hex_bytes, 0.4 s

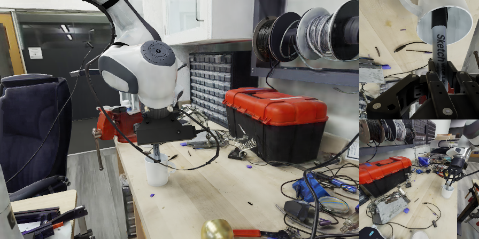R -86 263 684, -14 78 61, -98 -1 -21, 20. Camera 394, -1 28 96, 100 4 0

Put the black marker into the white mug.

7FC7FF7F8800800800FFF
